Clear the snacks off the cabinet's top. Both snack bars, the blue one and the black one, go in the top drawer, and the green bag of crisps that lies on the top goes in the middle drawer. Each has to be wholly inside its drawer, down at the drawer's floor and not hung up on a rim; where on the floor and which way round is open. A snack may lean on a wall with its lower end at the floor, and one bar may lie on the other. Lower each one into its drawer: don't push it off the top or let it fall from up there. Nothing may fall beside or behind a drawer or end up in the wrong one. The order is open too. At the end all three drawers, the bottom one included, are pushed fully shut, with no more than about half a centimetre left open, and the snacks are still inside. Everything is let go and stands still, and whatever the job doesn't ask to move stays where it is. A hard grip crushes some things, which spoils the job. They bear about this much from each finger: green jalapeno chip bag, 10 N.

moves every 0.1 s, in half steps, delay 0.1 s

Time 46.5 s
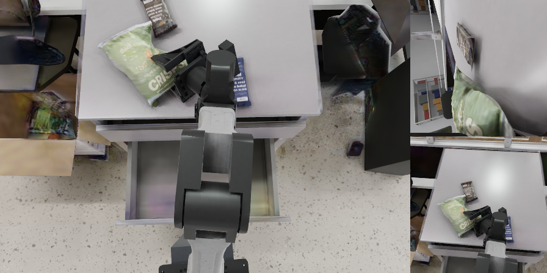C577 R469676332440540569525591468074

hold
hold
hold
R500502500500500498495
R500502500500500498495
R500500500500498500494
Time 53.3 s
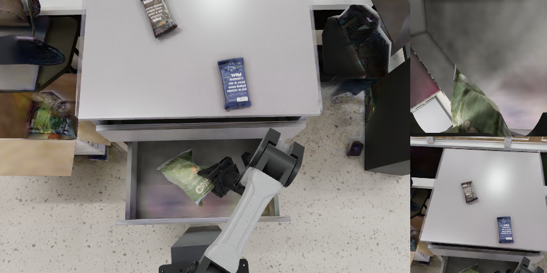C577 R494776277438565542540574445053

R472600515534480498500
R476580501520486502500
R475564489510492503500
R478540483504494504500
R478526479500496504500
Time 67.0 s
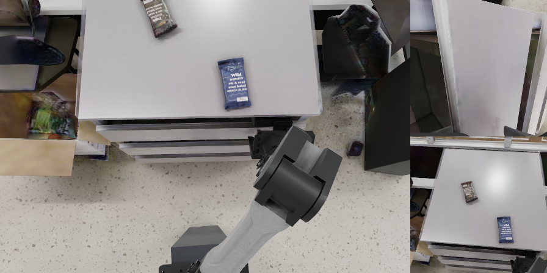C577 R531726308496573568499568427073

R506514479483500492500
R507512473483500492500
R506516464481500492500
R505520454477500493500
R506524442473500493500
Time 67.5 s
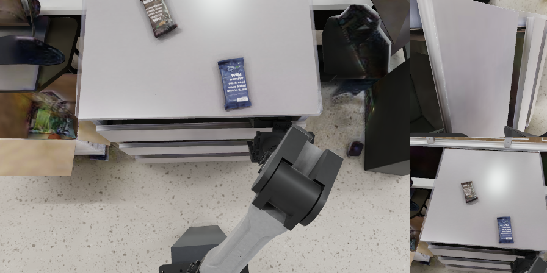C577 R531725306495578562500562422074

R503526418467500492500
R504528396462500494500
R505528364464500494500
R506532340466500494500
R506534318468502494500
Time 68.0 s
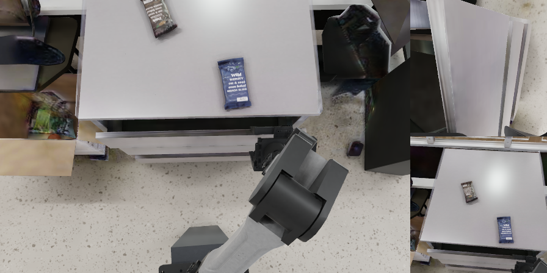C577 R532723294496584554503554416075

R504536305470502497500
R504536303470500495500
R505536309469500492500
R503536327469498490500
R503536345469496490500
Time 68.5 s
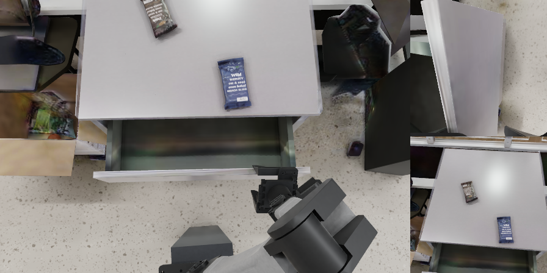C577 R532723265495587550499550413075

R501536369469496490500
R498534389471494491500
R495530417473494493500
R493528437474496495500
R489526451476498495500
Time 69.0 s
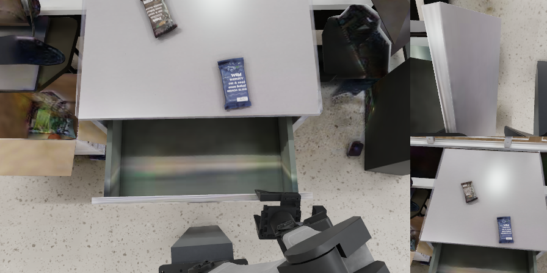C577 R534724252497589546502546411075

R489524456478500498500
R489524458480500500500
R489522458480500500500
R490522461480500498500
R492522463480502498500
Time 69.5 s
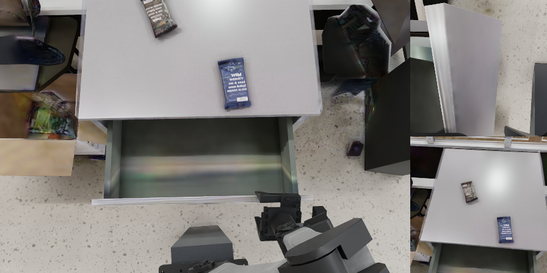C577 R534725252497589546503546411075

R492522465480502498500
R492520465480502500500
R492520465480502500500
R492520467482500498500
R493520469482500498500
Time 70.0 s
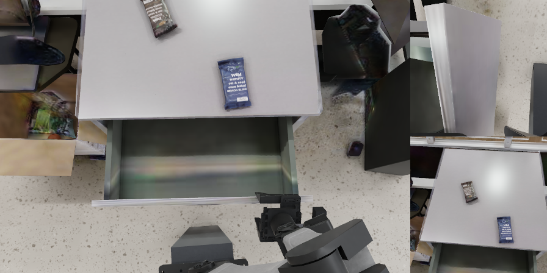C577 R534725251498589545503545411075

R491518471484500500500
R493516475486500500500
R493516477486500500500
R493516477486500500500
R493516477486500500500
R493516477486500500500
R494516477486500498500
R494516477486500498500
R493516477484500500500
R493516477484500500500
R493516477486500500500
R494516477486500498500
R494488481484500500500
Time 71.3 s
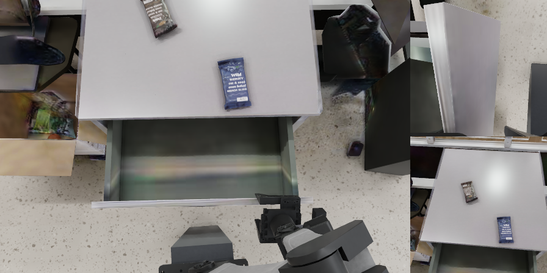C577 R534725250498590544503544410075

R492460483482500500500
R495424493484500498500
R504396519
R515382550505494491500
R522376575510488487500
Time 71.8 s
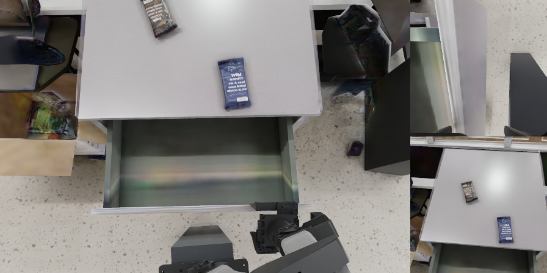C577 R529713243494597526503526403074

R521388615508466483500
R516400643506448479500
R504408659502434482500
R494408658498430486500
R488416658495426491500
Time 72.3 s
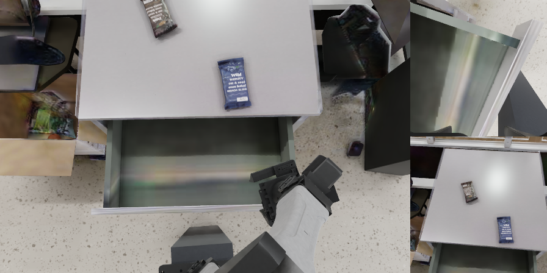C577 R530694262497599513543513411074

R482422657494422495500
R475428656498418498500
R468430657502418502500
R460438657509418505500
R456446656515418506500
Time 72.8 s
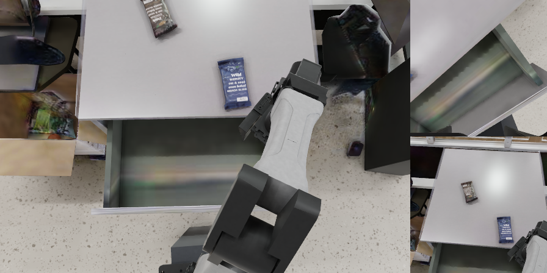C577 R528680288500600498584499446074

R447454651519420506500
R439460648523422507500
R434468642525428507500
R431474633527430507500
R438482608523444509500
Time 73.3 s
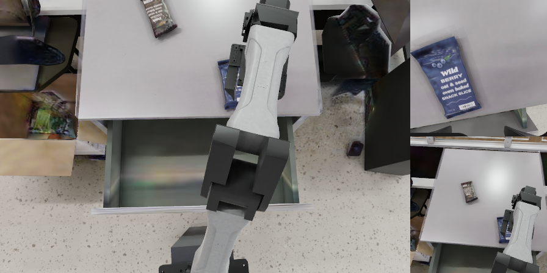C577 R523674315504600508600496493074

R442484584519454510500
R452490553513472511500
R458494536511484513500
R457496523508492517500
R457496521508494517500
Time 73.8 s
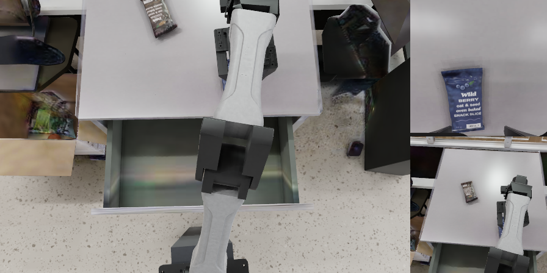C577 R522672322506599512599493510074

R455496523508496517500
R455496521508496519500
R458496519506496519500
R462498514504498517500
R473502507502500514500
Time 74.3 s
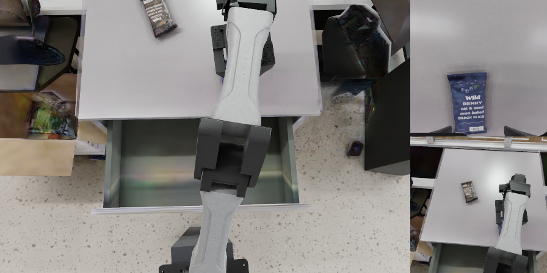C577 R519672325502599515599496513074

R482502502501500510500
R490502501501502506500
R496502500
hold
hold
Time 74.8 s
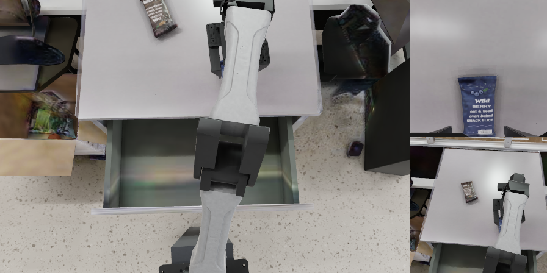C577 R516672325498599515599501512074

hold
hold
hold
R502496498
R502494500
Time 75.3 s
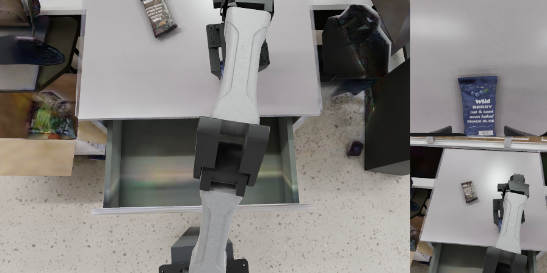C577 R516673325497599515599501512074

R502494500
R502494500
R504516502
R506538503
R504552498
R504552496
R504538498
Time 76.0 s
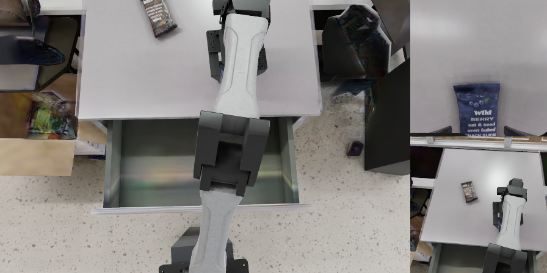C577 R516682326498599515599501512074

R504530498
R504514498
R504504498
R504500498
R504500498
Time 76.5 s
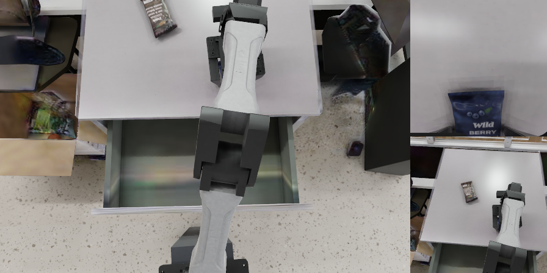C577 R516686326498599515599501512074

R504498498
R504500498
R504500498
hold
R502500500500500500493
R500500500500498500493
R500502500500498500487
R500502500500498500487
R500504498500500500487
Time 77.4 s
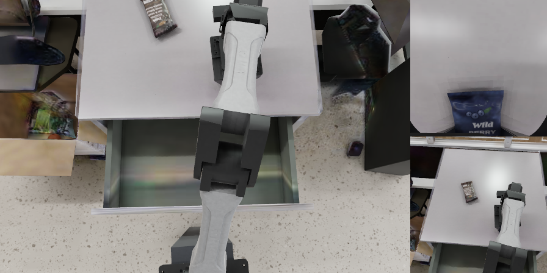C577 R517686326498599516599501512058

R500504498498500500487
R503474490498500500487
R504444484500500500487
R512430465504500498493
R521418458514500498493
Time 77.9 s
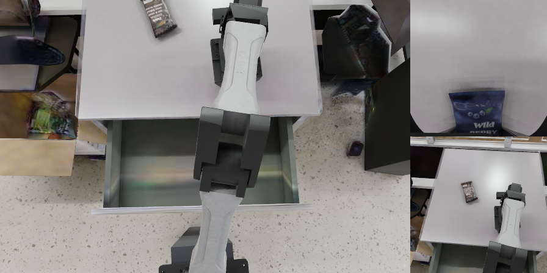C577 R516685321497599511599502512055

R538424434521504496493
R550440417525504497490
R557458390522506498490
R556468373520504500490
R553480367522502500490
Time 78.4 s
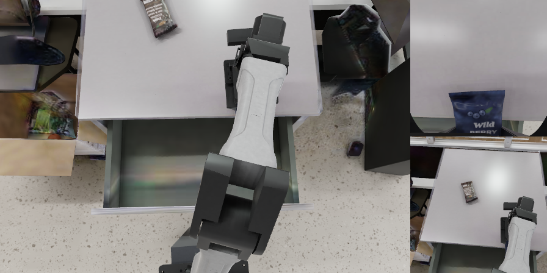C577 R525677301500597523600499506055

R551490371524502501490
R532526393522498502490
R514558415520496502490
R488592446514494504490
R472608465508494505490
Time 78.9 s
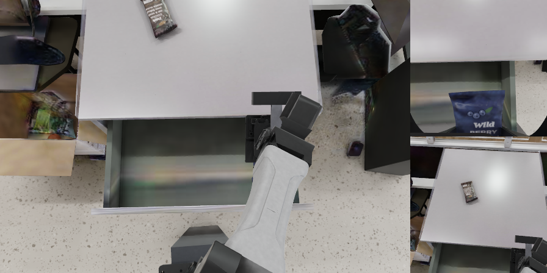C577 R533687278502593537600497502055

R466612484508494505490
R465620490503496506490
R458632483497498510490
R452632483495498509490
R453630485497500510490
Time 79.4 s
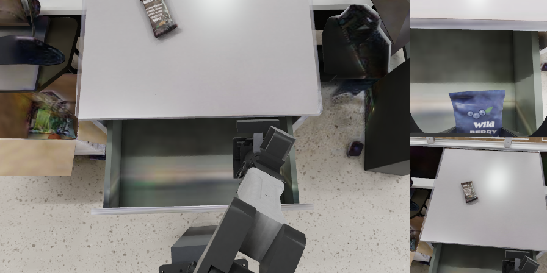C577 R528712276502590544600496504055

R453628485497502510490
R461618488497502510490
R465606490495502509490
R476582497495502506490
R485562508
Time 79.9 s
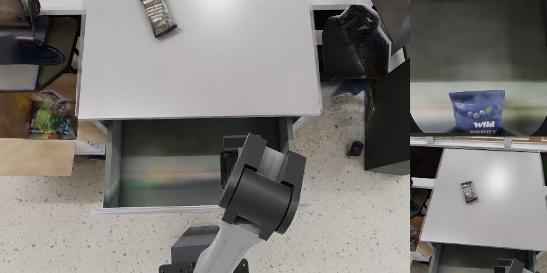C577 R521736272499590543600499504055

R496534520
R503516525
R504506521
R502506516
R502506516
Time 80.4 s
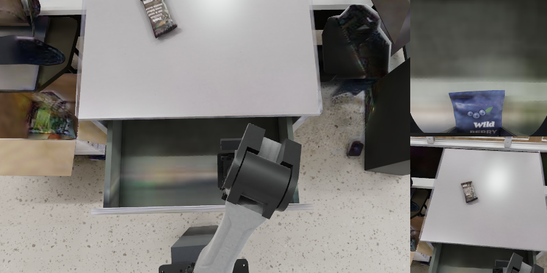C577 R520739273499590543600500504055

R502506516
R503506512
R502504504
hold
hold
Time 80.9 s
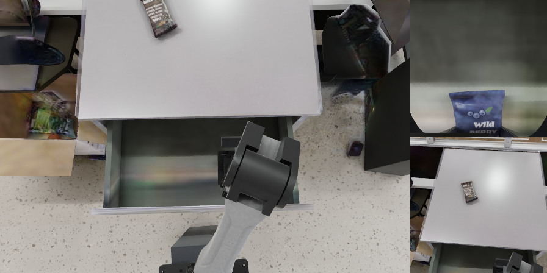C577 R520740275499590543600500503055

hold
R500500500500500500520
R500498500500500500520
R500498500500500500514
R500496500
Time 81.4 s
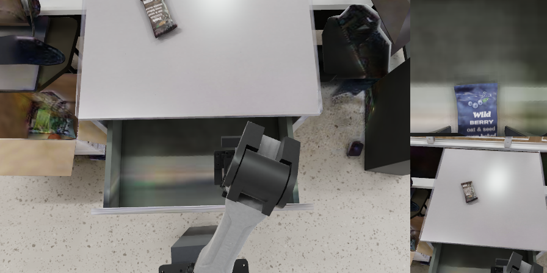C577 R520740275499590543600500503075

R501470494
R499444490
R489400507506496499500
R479372526515492496500
R462354554521490492500
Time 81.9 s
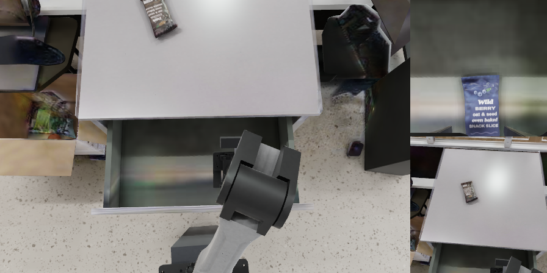C577 R518728273497591542600501506074

R449352563521488494500
R439356564512494499500
R437356574510500503500
R434354587507510509500
R428356589500516516500
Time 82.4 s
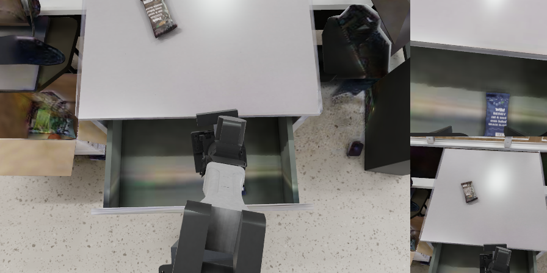C577 R504700284492590543599502514074

R422360586496520520500
R418362585493522523500
R419378596495520524500
R420402600496516522500
R427434611502506518500
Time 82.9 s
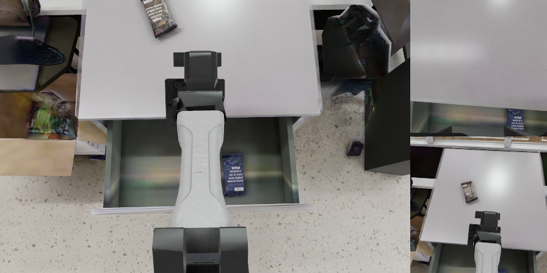C577 R488673304486591538599513505074

R432452619510496517500
R446478625519488510500
R456494622523482507500
R462508625528476501500
R468512627530472497500
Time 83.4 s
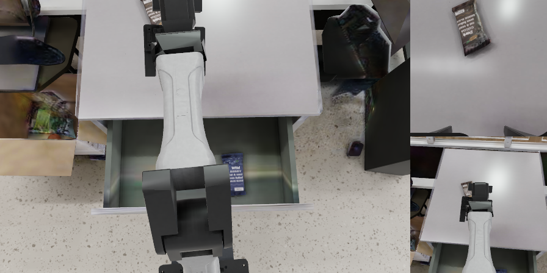C577 R477668332479584550598517512074

R470514625533470492500
R470514625533470490500
R471512619534470488500
R473514618534470488500
R479512594527474489500
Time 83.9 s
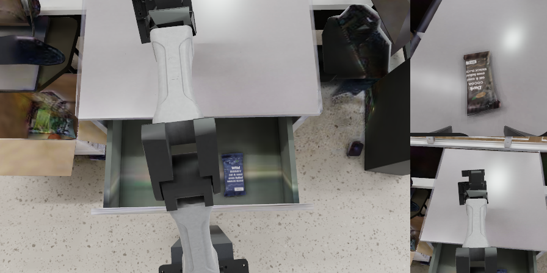C577 R472672359474571565595507530074

R484510573521478490500
R490506539513484493500
R492498519508488497500
R491496507504492498500
R491496505502494500500
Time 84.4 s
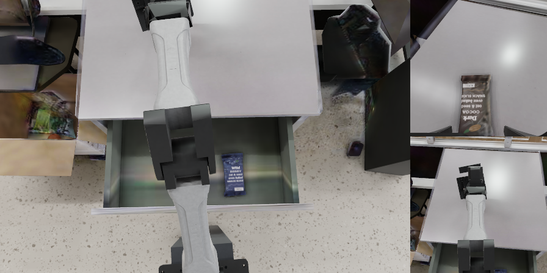C577 R471674368473567569593500536074

R493498505502494500500
R494502503502494500500
R496508500
R498508500
R498508500
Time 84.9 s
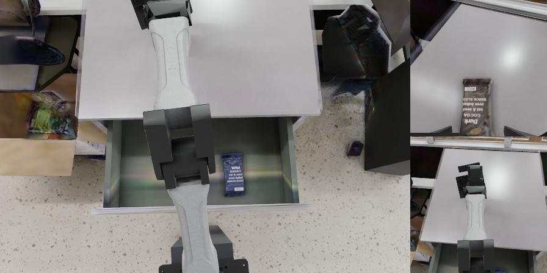C577 R470673368471566569592500539074

R500506500
hold
hold
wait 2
R497516506500502500500
R493536511500504500500
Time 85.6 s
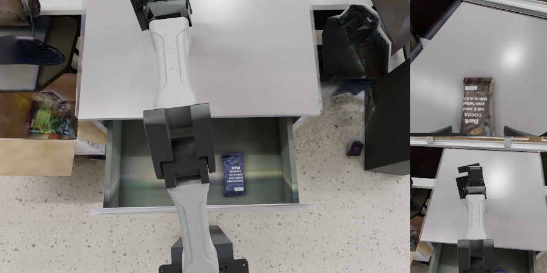C577 R470674369470565570592500539074

R490556513
R491568511494506499500
R495560509494506499500
R499540512498506500500
R503512512502506500500
